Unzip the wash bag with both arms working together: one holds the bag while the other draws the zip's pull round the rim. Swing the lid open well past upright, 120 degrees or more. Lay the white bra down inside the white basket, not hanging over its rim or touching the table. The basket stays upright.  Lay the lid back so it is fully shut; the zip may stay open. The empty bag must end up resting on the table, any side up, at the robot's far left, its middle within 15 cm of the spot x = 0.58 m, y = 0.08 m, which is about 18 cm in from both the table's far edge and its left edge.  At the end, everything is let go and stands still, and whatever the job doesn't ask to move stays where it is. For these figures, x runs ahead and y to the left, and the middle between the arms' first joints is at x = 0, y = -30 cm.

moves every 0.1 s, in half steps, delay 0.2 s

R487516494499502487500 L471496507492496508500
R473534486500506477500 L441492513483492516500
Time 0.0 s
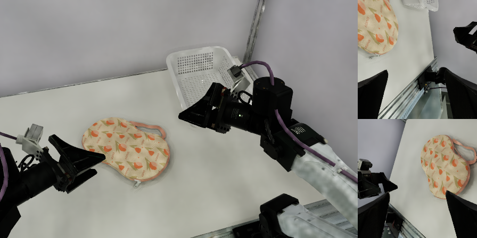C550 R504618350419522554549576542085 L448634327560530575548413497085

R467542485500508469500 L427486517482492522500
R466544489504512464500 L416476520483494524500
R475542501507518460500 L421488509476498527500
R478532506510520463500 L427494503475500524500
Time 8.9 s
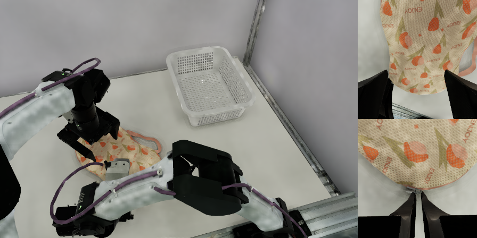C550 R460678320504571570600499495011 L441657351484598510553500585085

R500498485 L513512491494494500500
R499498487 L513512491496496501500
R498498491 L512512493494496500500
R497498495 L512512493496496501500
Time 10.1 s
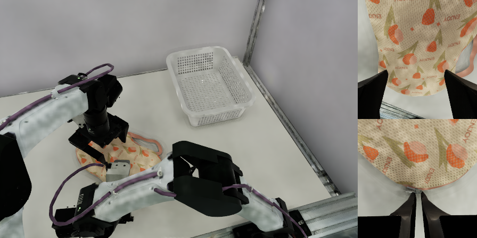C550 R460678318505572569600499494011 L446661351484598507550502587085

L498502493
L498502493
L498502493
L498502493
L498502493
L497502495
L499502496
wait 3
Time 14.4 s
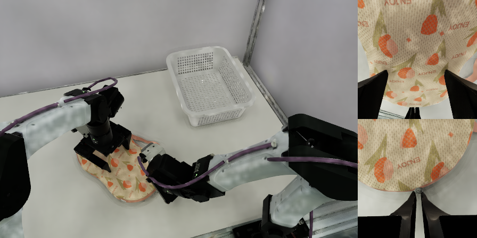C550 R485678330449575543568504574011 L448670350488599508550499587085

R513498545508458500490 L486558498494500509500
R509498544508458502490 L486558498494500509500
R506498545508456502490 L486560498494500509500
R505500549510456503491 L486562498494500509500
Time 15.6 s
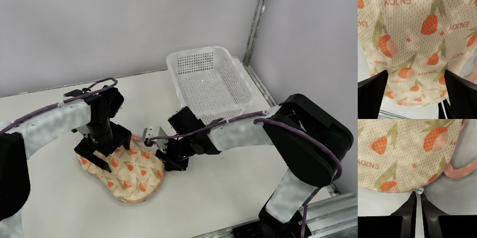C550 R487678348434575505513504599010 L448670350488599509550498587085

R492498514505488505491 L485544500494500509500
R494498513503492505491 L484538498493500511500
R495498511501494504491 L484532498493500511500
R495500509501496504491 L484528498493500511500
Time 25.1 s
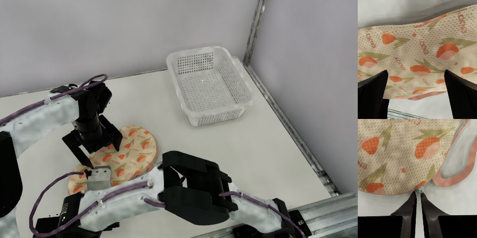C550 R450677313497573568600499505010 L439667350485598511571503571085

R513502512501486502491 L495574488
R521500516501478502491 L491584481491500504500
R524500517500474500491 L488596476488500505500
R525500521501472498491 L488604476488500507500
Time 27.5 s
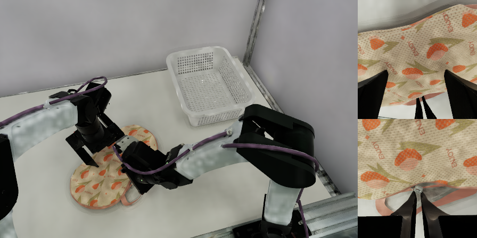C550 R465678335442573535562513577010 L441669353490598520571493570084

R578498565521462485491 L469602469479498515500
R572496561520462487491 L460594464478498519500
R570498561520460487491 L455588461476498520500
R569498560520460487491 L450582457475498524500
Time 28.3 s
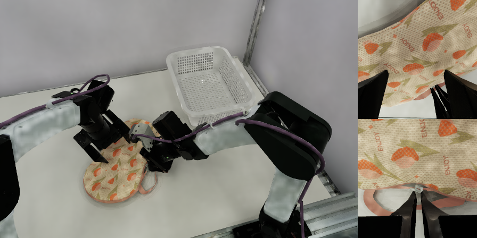C550 R475677348430570511525510596010 L448668357500597524571483569083

R547506579516462488491 L428584445470498533500
R542506582517464490491 L428584445470498533500
R535504584519466491491 L428584445468498533500
R530500581519468493491 L428584443468498533500
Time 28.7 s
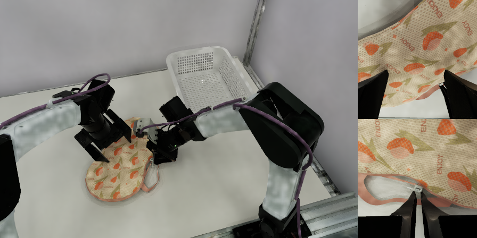C550 R478677352429570495504511599010 L448668357500597525571482569083

R525500582521470493491 L429582441468498533500
R522500570521480493491 L429572441469498531500
R523500560522490496491 L431564440467498530500
R521500551522498496491 L432558438467498530500
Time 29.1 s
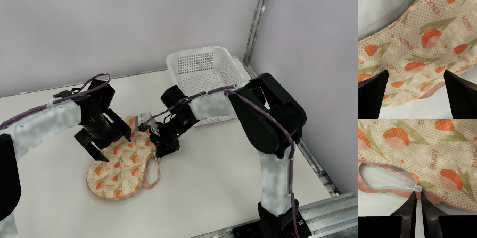C550 R480677359432570479483512598010 L448668358499597526571483569083

R520500549522502496491 L432554438467498530500
R520500547520504495491 L431548440469498531500
R520502547520504495491 L433542440469498529500
R517500544518506495491 L441536444470498525500
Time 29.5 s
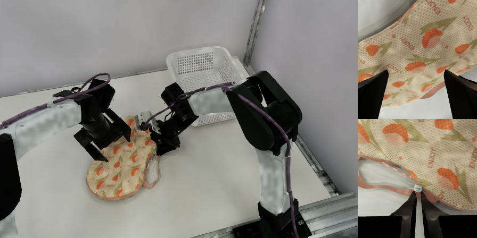C550 R480677360432570477478511597010 L447668357497597525571485569083

R512500539516506494491 L456526455476498518500
R505500526512504495491 L465522461479498515500
R502500515509502496491 L466522464482498514500
R498502508505502497491 L469522469484498512500
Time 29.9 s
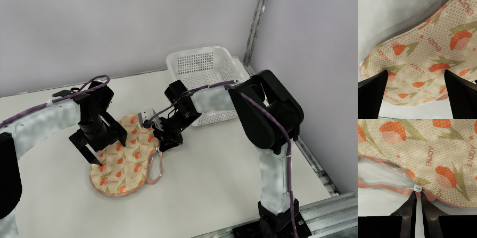C550 R482677365433571481479506598010 L443669354491598519571493570084

L471522471484498512500
L472522474486498513500
L472522474486498513500
L473520476487500511500
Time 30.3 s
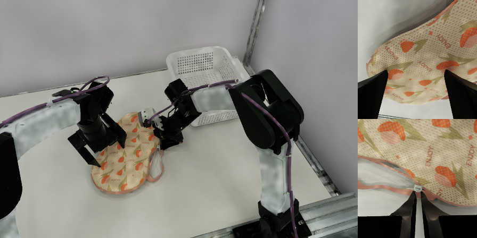C550 R483677366433573483480504598010 L442669353490598517571495570084

L473520476487500511500
L475518477489500511500
L475518477489498511500
L475518477489498511500
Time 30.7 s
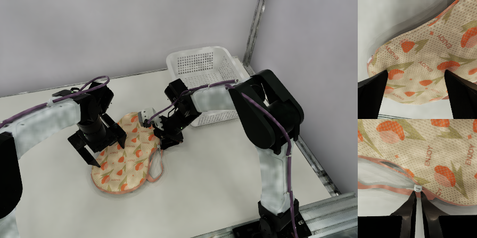C550 R483677366434573484480504598010 L442669353490598517571495570085

L475518477489498511500
L475518477489498511500
R497500495 L477518477489500511500
R497498489 L477518477489500509500
R495498486495496503491 L477518477489500509500
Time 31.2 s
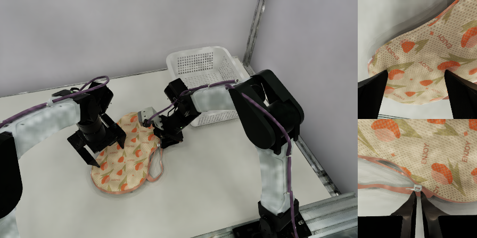C550 R483678368434574486481501598010 L442669353490598516571495570085

R495500486495496503491 L479518478489500509500
R495500486495496503491 L479518478489500509500
R495500486495496503491 L479518478489500509500
R497500487495498503491 L477518477489500509500
R497500489495498503491 L479518478489500509500
R499500489495498503491 L479518478489500509500
R499500489495498503514 L484522483489500509500
R499500489495498503510 L489526489489500509500
R499500489495498503509 L492528492489500509500
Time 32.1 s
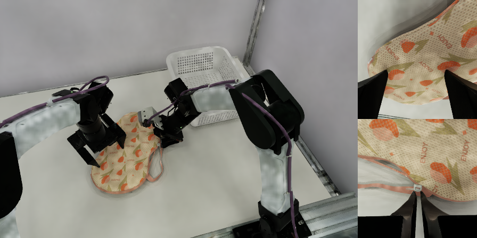C550 R483678368434574487482501598010 L442669353490598516571495570085

R501500490495498503500 L493532494489500509500
R500498492495512503500 L493532494491500510500
R498494493495524503500 L493532494494500509500
R496488499495536503500 L493532494495500509500
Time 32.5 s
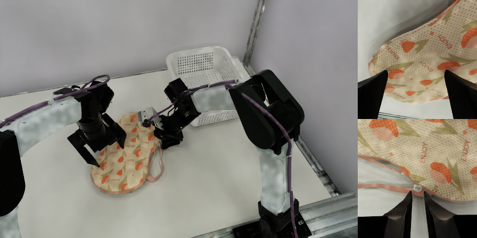C550 R483678368434574487482501598020 L442669353489598514571498570085

R496480507499544502500 L493532494495500509500
R492484508500536500500 L493532494495500509500
R487490509502526501500 L493532494495500509500
R487490511504516501500 L493532494495500509500
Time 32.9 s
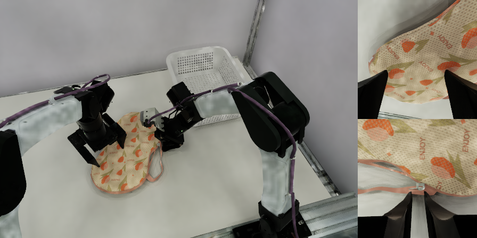C550 R484679367433574494495504600020 L442669353489598514571498570085

R489490509504510501500 L493532494495500509500
R492490506504506501500 L493532494495500509500
R495490505 L493532494496500507500
R495490503 L493532494496500507500
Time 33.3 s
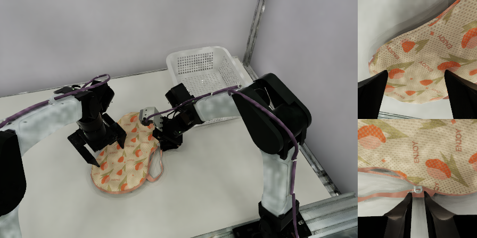C550 R483679368432574499503504600020 L442669353489598514571498570085

R495490503 L493532494495500509500
R495490503 L493532494495500509500
R496490501 L493532494495500509500
R498490501 L493532494496500507500
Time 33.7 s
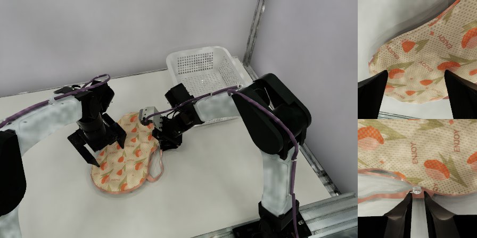C550 R483679368433574500504503600020 L442669353489598514571498570085

R498490501 L493532494496500507500
R499492504 L493532494496500507500
R499494502 L493532494495500509500
L493532494495500509500
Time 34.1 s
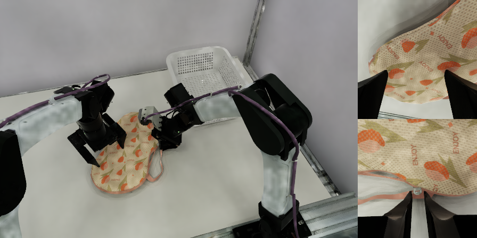C550 R482678368433574501504502600020 L442669353489598514571498570085

L493532494496500507500
L493532494496500507500
R500500500500500500480 L493532494495500509500
R500500500500500500480 L493532494495500509500
R500500500500500500489 L493532494496500507500
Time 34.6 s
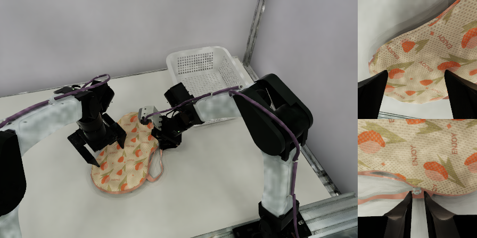C550 R482678368432574501504502600016 L442669353489598514571498570085

R500500500500500500490 L493532494496500507500
R500500500500500500490 L493532494496500507500
R500500500500500500490 L493532494496500507500
L493532494496500507500
L493532494495500509500
L493532494496500507500
L493532494496500507500
L493532494496500507500
L493532494496500507500
L493532494496500507500
L493532494496500507500
L493532494496500507500
L493532494496500507500
L493532494496500507500
L493532494496500507500
L493532494496500507500
L493502494496500507500
L493472494496500507500
L493466494496500507500
L495448495498500508500
L505432504
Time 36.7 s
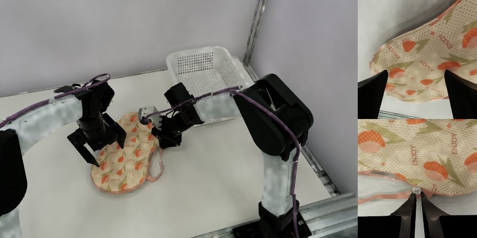C550 R482678368432574501504502600011 L441668352487599511571501570085

R497500481500516500490 L512442516510506494500
R494502461500532500490 L517458521515512492500
R491502444498548499490 L518474519513518489500
R485500440498554499490 L517476521516522488500
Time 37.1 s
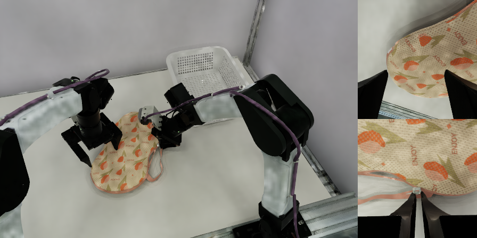C550 R482678367432573504507502600011 L438664350481598505571511569085

R478500451499562502490 L517476521516524488500
R481500457499566502490 L517476521516524486500
R480500461499568502490 L518472526519524484500
R478500465499570502490 L520472526521524485500
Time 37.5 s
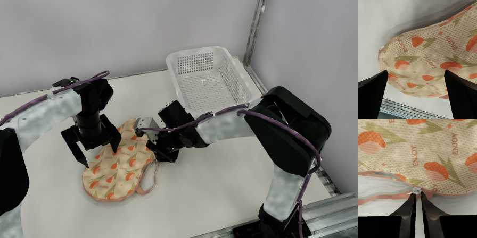C550 R480678354435574517527502596011 L436665348480598504577513562085

R476500466501572502490 L521468529523524484500
R476500466501572502490 L525466532524524482500
R475500468503574503490 L526462534526524480500
R473500470504574501490 L525460536527524478500
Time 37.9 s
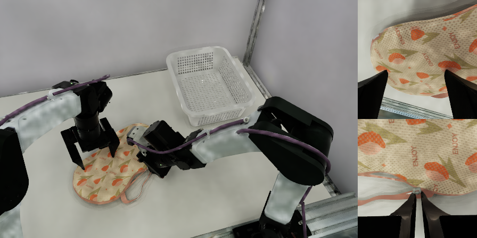C550 R475678345442575532550502586011 L434666347479598503583516553085

R466500472504574501490 L528460535527524478500
R459500476504574501490 L528460535527526478500
R460500481504574501490 L530460535527526478500
R464500482504574499490 L532462536527526478500
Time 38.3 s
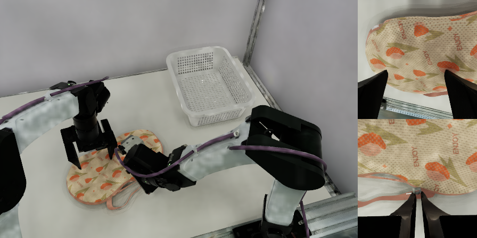C550 R470677335453575547572501570011 L432666347480598504589516544085

R466502487506572500490 L532462536527526476500
R474502491509566498490 L532462536527524476500
R489504501509552496490 L534462534527518476500
R497502503509546496490 L536462535527518478500
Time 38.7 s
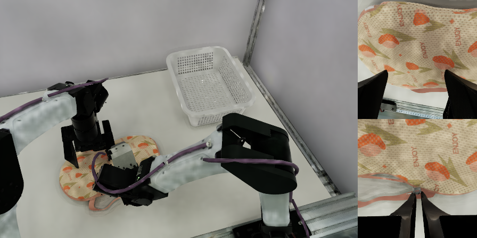C550 R462677329466576556587502550011 L431666347481598505593516534085

R500504506510540494490 L536460535527516478500
R496504505510538492490 L536460535525516478500
R500504508512530493490 L534462534525514478500
R504504509512526493490 L534462534525512478500
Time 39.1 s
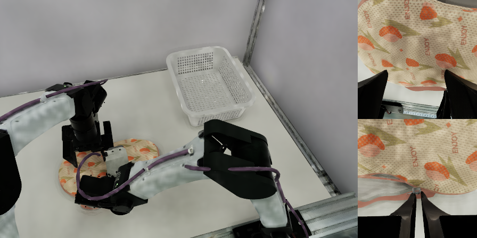C550 R457677326478576561595504530011 L431666347483598507595515526085

R506504510513524491490 L534462534527512478500
R502504509513524491490 L534460534527510478500
R498506508513522491490 L534460534527512478500
R502506509513520489490 L536460535527510478500
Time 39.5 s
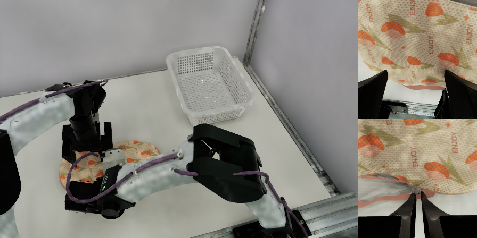C550 R455677324484576562598504520011 L430666346484598507597514521085

R507506512513516489490 L536460535527508478500
R511506513513512489490 L536460535527506478500
R517506515513508489490 L538460535527504476500
R514504516513506491490 L538460535527502476500
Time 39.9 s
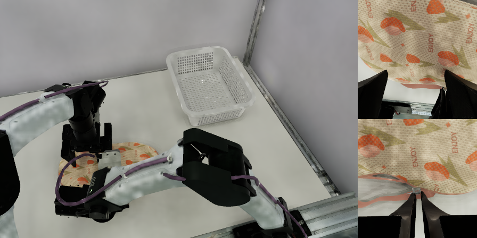C550 R453677323488576563599504513011 L430666346484599507597514517085

R512504516513504491490 L534462536526502480500
R512504518513504491490 L526470532521502485500
R510504515513504491490 L518484524513500489500
R509502513510502492490 L513498514505500495500
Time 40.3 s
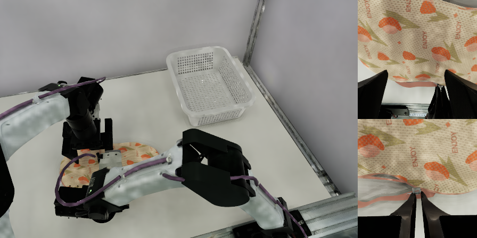C550 R453677323490576564599504511011 L433663348491599515598506517085

R509500511508500494490 L506502508
R510500509505500495490 L503502503
R507502506
R505502504
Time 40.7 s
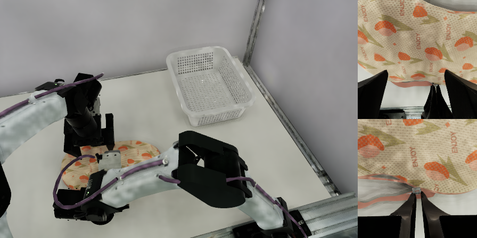C550 R453677324492574567600501510011 L434661351495598519599502517085

hold
hold
hold
hold
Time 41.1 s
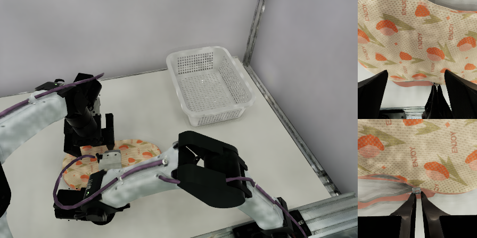C550 R454677325493573568600500510011 L434661351495598519599502517085

L498502501
L498504501
L496504499
L497506497
L497504497
hold
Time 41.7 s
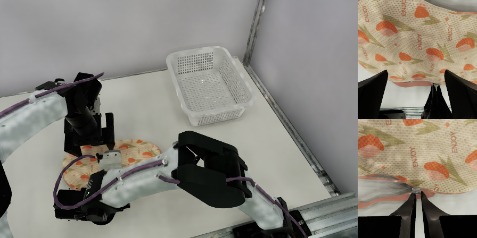C550 R454677325493573568600500510011 L435661351495598519598502517085

hold
hold
L499516498
L499530498
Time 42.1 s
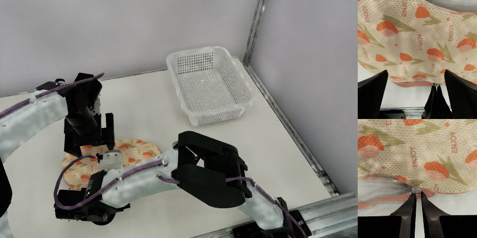C550 R454678325493572569600500510011 L434662351494598519598502518085

L499540498
L499548498
L501548498
L502546501
L501548502
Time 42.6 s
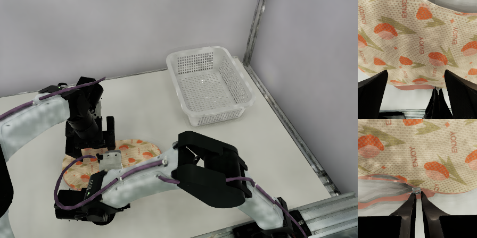C550 R454678325493572569600500510011 L434665351494598518598503518085

L500556500
L501566498
L501576498
R515500492 L499590498
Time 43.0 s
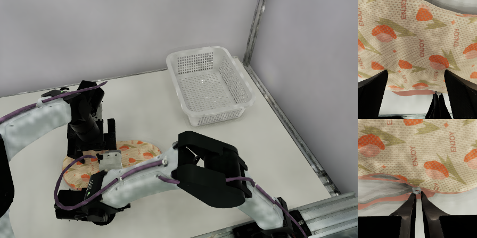C550 R454678325493572569600500510011 L434668351494598519598502518085

R529500485 L499602498
R539498486498490499490 L499608498
R544498485497482497490 L497612495493502502500
R542498484497474497490 L495600495493500504500
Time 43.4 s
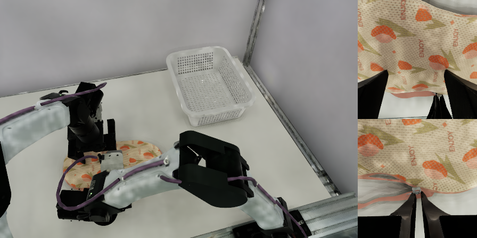C550 R456678325492572569599501510011 L435668351496597522598500518084

R535498485497468497490 L491588494492500506500
R531496486496464499490 L489576493492500508500
R530498489494460500491 L488572491490500508500
R527496493494458500491 L488570491489500509500
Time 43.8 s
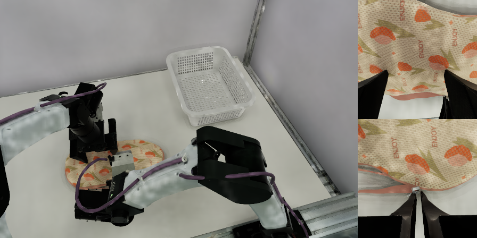C550 R463678325487571569598499520010 L436669352499597524598497517084

R524496494491456502491 L488570491489500509500
R520496495491452502491 L489572489487500509500
R519496499491450504491 L486574490489500509500
R520496503491446502491 L486574490489500509500
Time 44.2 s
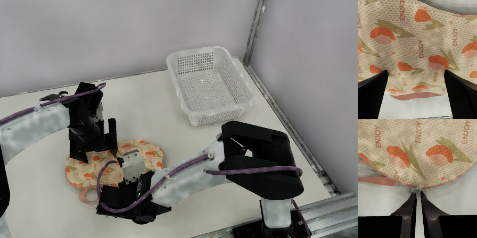C550 R471678326476571566593497536010 L436669352499597524598497517084

R519496505491442502491 L487574488489500509500
R516496509491440502491 L489574489489500509500
R516498509491438502491 L486574490489500509500
R512496509491438502491 L486574490489500509500
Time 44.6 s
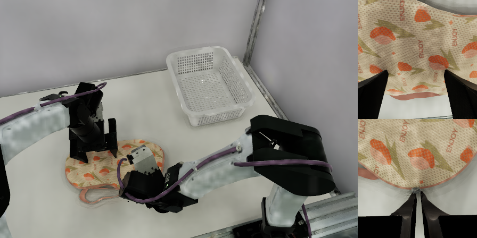C550 R478678330464572560584497554010 L436669352499597524598497517084

R508496508493438504491 L486574490489498509500
R504496507493438504491 L487574488489500509500
R500496506493440504491 L487574488489500509500
R498496508495440505491 L486574490489500509500
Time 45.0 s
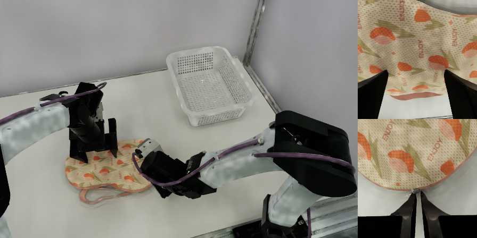C550 R483678336454573550571497570010 L436669352499597524598497517084

R496496507495440505491 L487574488489500509500
R494496509495440505491 L486574490489500509500
R492496508494440507491 L487574488489500509500
R489496509494438507491 L486574490489500509500
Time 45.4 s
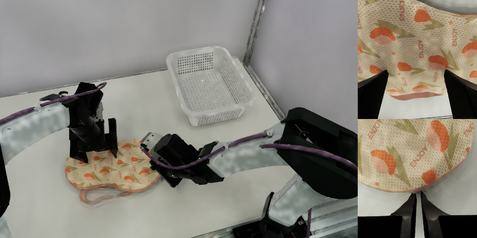C550 R487678342446574540557497582010 L436669352499597524598497517084

R488496513495438505491 L485574488489500511500
R486496521495436505490 L485574488489500511500
R485496523493434502490 L485574488489500511500
R483496524493430504490 L483574487489500511500
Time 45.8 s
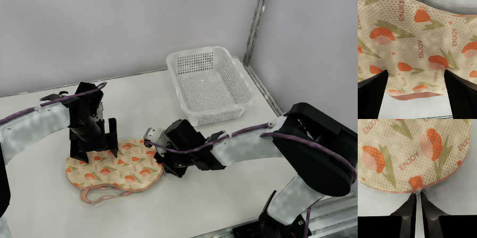C550 R488678347439574527539498592010 L436669352499597524598496517084

R482496522493430504490 L483574487489500511500
R478496519492430506490 L483574487489500511500
R475496514492430508490 L483574487489500511500
R473496507492432508490 L483574487489500511500
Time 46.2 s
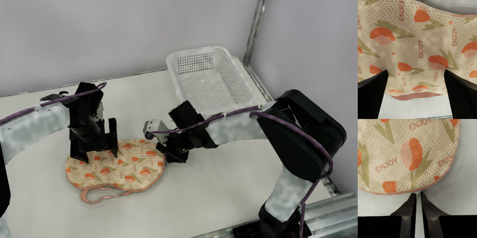C550 R488678355436576514519498598010 L436669352499597524598496517084

R472496503489436509490 L483574487489500511500
R471496498489440509490 L483574487489500511500
R471496498487444511490 L483572487489500511500
R468496495487446511490 L483572487489500511500
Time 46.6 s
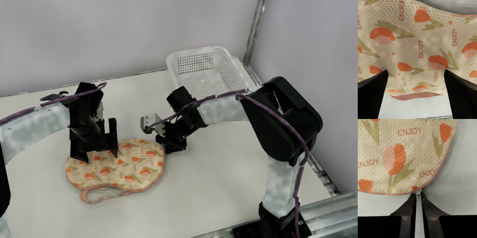C550 R486678363436577496492498600011 L436669352499597524598496517084

R466496495485450510490 L483574487489500511500
R465496492485452510490 L483574487489500511500
R465496491485456510490 L485572488489500511500
R465496491485460510490 L485572488489500511500
